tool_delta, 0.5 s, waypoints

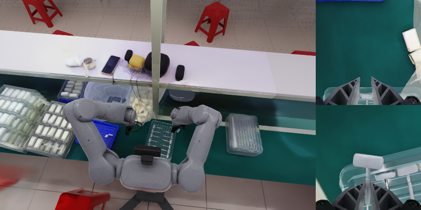R 155 1273 483, 0 100 0, -47 0 -88, 4. L -165 1168 436, -1 100 -1, 23 1 97, 14. Camera 1334, 1 88 48, 100 -1 0

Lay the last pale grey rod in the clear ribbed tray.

R455499511500499466496 L541499474499500499499
